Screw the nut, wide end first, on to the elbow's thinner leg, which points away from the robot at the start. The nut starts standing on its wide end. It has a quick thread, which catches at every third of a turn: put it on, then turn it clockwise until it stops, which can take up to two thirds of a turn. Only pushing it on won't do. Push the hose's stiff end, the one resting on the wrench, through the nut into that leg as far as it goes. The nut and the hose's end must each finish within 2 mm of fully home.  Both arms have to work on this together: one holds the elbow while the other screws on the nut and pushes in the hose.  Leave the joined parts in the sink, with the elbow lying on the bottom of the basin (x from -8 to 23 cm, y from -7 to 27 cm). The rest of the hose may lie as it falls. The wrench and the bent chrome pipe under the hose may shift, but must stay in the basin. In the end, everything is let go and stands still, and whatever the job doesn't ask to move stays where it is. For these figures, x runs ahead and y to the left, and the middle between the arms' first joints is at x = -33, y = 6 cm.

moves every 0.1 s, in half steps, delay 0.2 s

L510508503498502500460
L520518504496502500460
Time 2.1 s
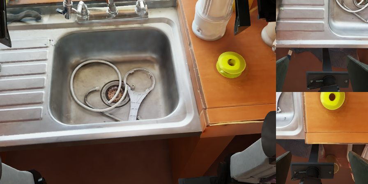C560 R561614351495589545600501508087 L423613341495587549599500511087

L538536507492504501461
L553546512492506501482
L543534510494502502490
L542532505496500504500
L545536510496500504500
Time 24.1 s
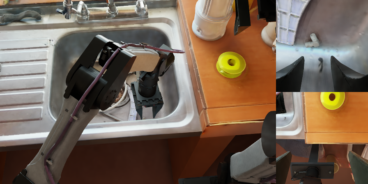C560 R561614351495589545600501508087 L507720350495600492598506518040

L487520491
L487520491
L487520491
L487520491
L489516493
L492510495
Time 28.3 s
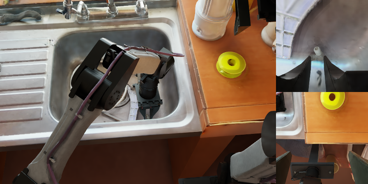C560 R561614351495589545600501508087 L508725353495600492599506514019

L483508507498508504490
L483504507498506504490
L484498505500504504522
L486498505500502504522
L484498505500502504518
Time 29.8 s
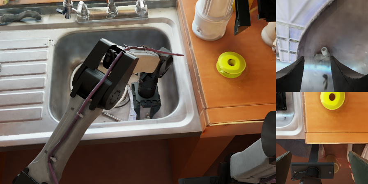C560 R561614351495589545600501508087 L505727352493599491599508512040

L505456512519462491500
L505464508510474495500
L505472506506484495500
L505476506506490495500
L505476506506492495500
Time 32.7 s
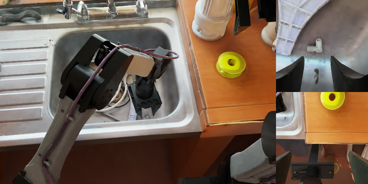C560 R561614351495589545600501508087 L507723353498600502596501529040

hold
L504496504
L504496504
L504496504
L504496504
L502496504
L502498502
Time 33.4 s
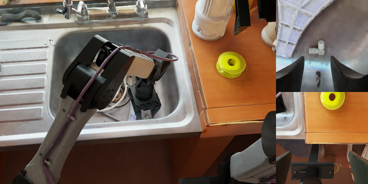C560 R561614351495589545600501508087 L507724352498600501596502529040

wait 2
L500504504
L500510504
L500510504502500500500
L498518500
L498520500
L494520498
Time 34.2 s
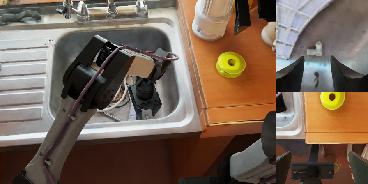C560 R561614351495589545600501508087 L507725353499600502596501529040

L494516496
L496510498
L496508498
L496508498
L496508498
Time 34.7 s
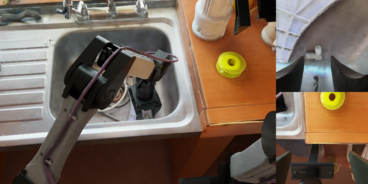C560 R561614351495589545600501508087 L507726353499600502596501529040

L494508498
L494506496
L494504496
L496502498
L494502498
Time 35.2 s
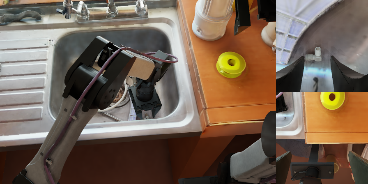C560 R561614351495589545600501508087 L507727353499600502596501529040

L494502498
L494502498
L496502498
L496502498
L496502498
L496502498
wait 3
L498502498
L498502498
L498502498500500500460
L502500500500500498460
L502500502500500498482
L502500500500500500482
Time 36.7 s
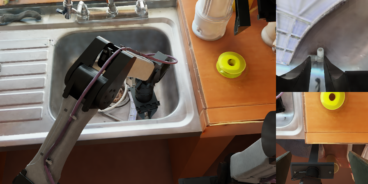C560 R561614351495589545600501508087 L507727352498600502596502529018

L502500500500500500482
L502496502
L502492502
L504482504
L505472506
R498504506498496498460 L511456513
R493508511498492498460 L516440521
R486518527496482494460 L523412534506500495490
R477528538493472491476 L525390540511500491490
R481524533495476492484 L525400540513500489490
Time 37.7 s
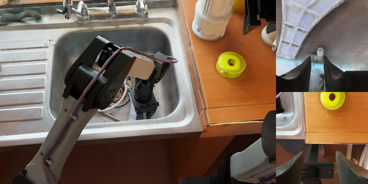C560 R560614352495589545599501510040 L505725350494600496596507528018

R483524533495476492500 L522388546515502487490
R479524536497472490500 L513380539513502489490
R473528540495468488500 L505374535513502491490
R470534544493466487500 L501368540515500489490
R468532544495464488500 L495364542517500489490
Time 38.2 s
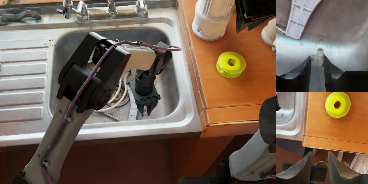C560 R555620359491592539596498528024 L505712350494600496596507527018

R470528544497466488500 L491372537517500491490
R464532545499462488500 L475382532525506494490
R458536547499460486500 L462388527532512497490
R465530537499466488500 L459408515526512500490
R461534535495464488500 L447420512532516505490
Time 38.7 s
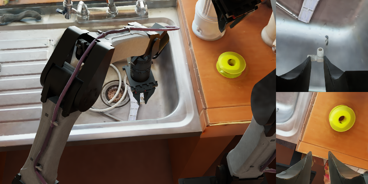C560 R549627366489594533588494546024 L501697353495600501596504526018

R457538539497462488500 L433432507536518507490
R461532535499466490500 L436440503531516509490
R457538533497464488500 L433432507535518509490
R453540532497462488500 L429430506539520509490
R457534531499466490500 L436438503531516509490
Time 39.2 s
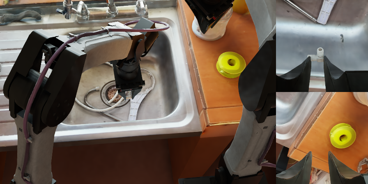C560 R540636372488596525574492567024 L491686352494598521599503516018

R454540528499464490500 L431434504533518511490
R449542530499462488500 L427436504537520511490
R454536524499466490500 L434442499531518513490
R450546522497464490500 L432436501533518513490
R448548524499462490500 L428438502537520513490
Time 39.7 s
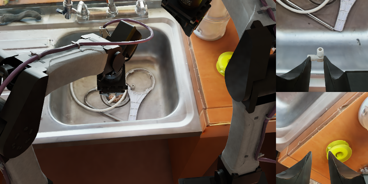C560 R530645377488598519556491582024 L478678350492591540600506505018

R452540520499466490500 L434446497531516513490
R447546516497464490500 L434442499531518513490
R444548518499462490500 L432444497533520513490
R449542516499466492500 L438450495527516512490
R447548512497464492500 L452454496523514512490
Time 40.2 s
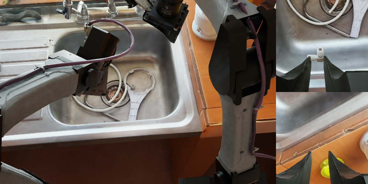C560 R521654379490599514537491593024 L466671349493581559599511495018

R443552511499462490500 L462464501519512510490
R449546510501466492500 L468472499515510507490
R449556508499466492500 L478474500512506505490
R453562508497468492500 L490478501508504501490
R459564505497472490500 L496482502506502498490
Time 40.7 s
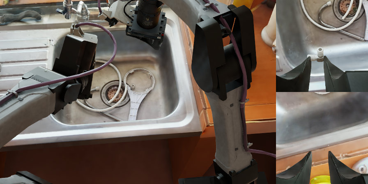C560 R510664380491599510515492598024 L459667348493574567598518490018

R461572505497472492500 L496482502506502498490
R465576507499474492500 L496482504506502496490
R474578504495476492500 L496482502506500496490
R480594496491478489500 L500484502506500496490
R482600499491480489500 L504492500
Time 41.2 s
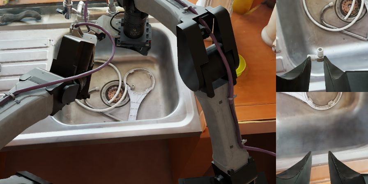C560 R502676383492599509499491600024 L458666349493573568598519490018

R484600499493480489500
R484602497493480489500
R484600495493480489500
R487594493493480489500
R493572491493484491500
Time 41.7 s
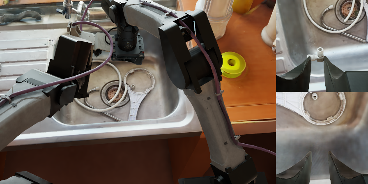C560 R498693385495600506489493599024 L458665349494572569598518490018

R493560493495486492500
R490550499496488494500
R488550501498490496500
R486544503500490496500
R486534505500490496500
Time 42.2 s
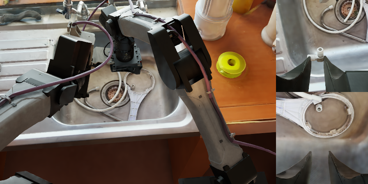C560 R497704385498600502482498598024 L458665349494572569598518490018

R488526503500492496500
R488526503500492498500
R490526503500492498500
R488528503500492498500
R488528503500492498500
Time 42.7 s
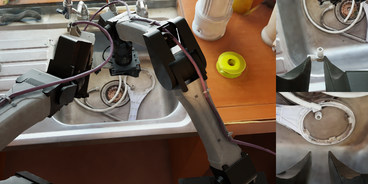C560 R496708385499600502479498598024 L458665349494572569598518490018

R490524501500494498500
R490518501
R492512501
R490512501
R492512499
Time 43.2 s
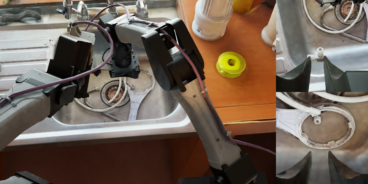C560 R496711385499600502478498597024 L458665349494572569598518490018

R492512499
R494510498
R496506500
hold
hold
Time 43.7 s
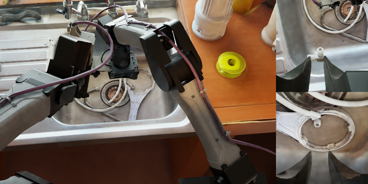C560 R495712385500600501476498597024 L458665349494572569598518490018

hold
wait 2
R498510498500502500500
R496518496500504500500
R495532492498506500500
R495540488498508498500
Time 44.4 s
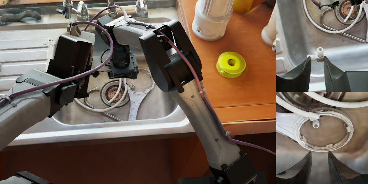C560 R494713386499600503476497597024 L458665349494572569598518490018

R497536488498508498500
R499528490498508500500
R500522494498506500500
R502522494498506500500
R505524492
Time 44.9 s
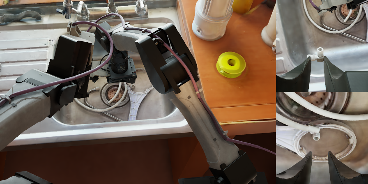C560 R493719385499600503477497597024 L458665349494572569598518490018

R502516494
R502514494
R504518494
R504518494
R505512492
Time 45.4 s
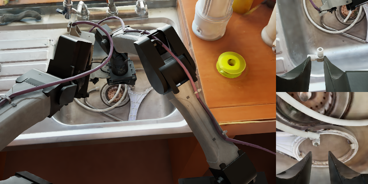C560 R493722385500600503478497597024 L458665349494572569598518490018

R504506494
R502504494
R502504494
R502504494
R502504494
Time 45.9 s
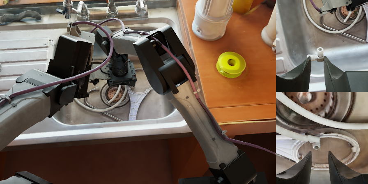C560 R493723385500600502478498597024 L458665349494572569598518490018

R502504494
R502504494
R502504494
R502504494
R502504494
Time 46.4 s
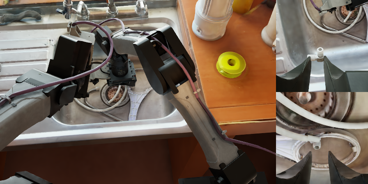C560 R493723385500600503480497598024 L458665349494572569598518490018

R504504494
R502502496
hold
hold
hold
R500506500
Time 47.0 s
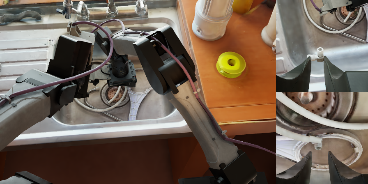C560 R493724384500600502480498598024 L458665349494572569598518490018

R498512498
R498512498
R498516498
R498518498
R498514498
R498508500
hold
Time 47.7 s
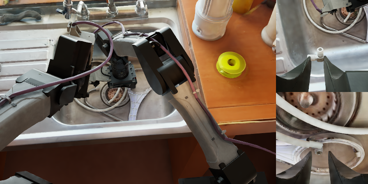C560 R493726384500600502480498598024 L458665349494572569598518490018

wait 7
R498494502
R496490504
R496478506
R493468509
R489448517
R482434525
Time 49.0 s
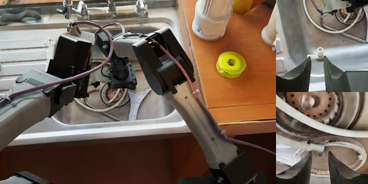C560 R494727383501600500480500598024 L458665349494572569598518490018

R482430527506500504500
R482430529508500505500
R484442525508500505500
R484452523508500505500
R488460519508500505500
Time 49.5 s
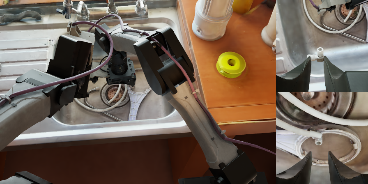C560 R493720385502600499480501598024 L458665349494572569598518490018

R489464517508500505500
R491466515506500504500
R493466513506500502500
R491466515506500504500
R491470513506500504500
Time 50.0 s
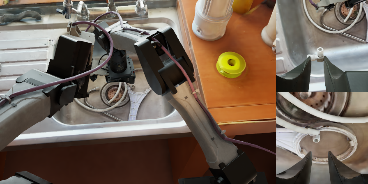C560 R492719386501600499480501598024 L458665349494572569598518490018

R493472511506500504500
R493476509
R498486506
hold
R502506496
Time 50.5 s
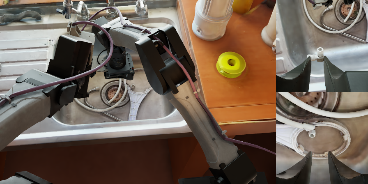C560 R491714387499600502480498598024 L458665349494572569598518490018

R504506496
R504506496
R502506496
R504506496
R504506496
R504506496
R504506496
R504506496
R504506496
R504506496
R502504498
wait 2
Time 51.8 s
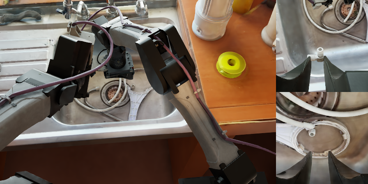C560 R491715387499600502480498598024 L458665349494572569598518490018

R506514495
R511522491
R511528489
R506520495
R504512500
R502508500
R500506502
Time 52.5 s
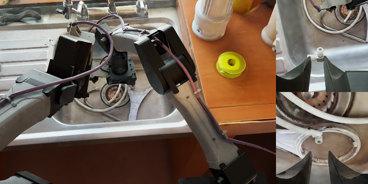C560 R493721384501600500480500598024 L458665349494572569598518490018

R500506506
R497506508
R498510506
R500510504
R502508502
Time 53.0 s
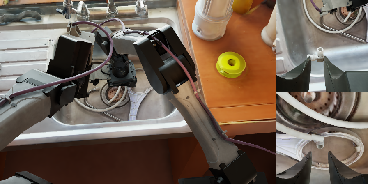C560 R493723384500600501480499598024 L458665349494572569598518490018

R502508500
R502508500
R502508502
R500506502
R500506502
R502506500
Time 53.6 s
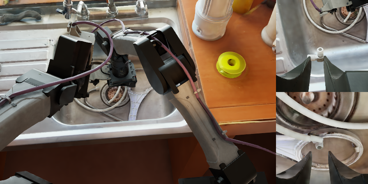C560 R493723384500600502479498598024 L458665349494572569598518490018

R502506500
R502506500
R502506498
R502506498
R502506498
R502506498
R502506498
R502506498
R502506498
R502504498
hold
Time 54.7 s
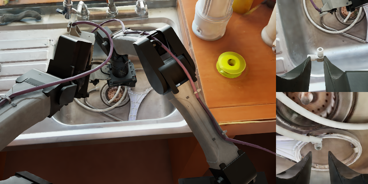C560 R493724384499600502479498598024 L458665349494572569598518490018

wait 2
R500506502
R500512502
R500516502
R498516504
R498506506
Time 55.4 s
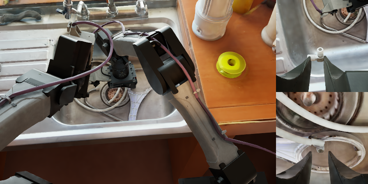C560 R494726383500600501479499598024 L458665349494572569598518490018

R498500506
R498498506
R498498506
R498498506
R498498506
R498498504
R496498504
R498498504
R498498504
R498498502
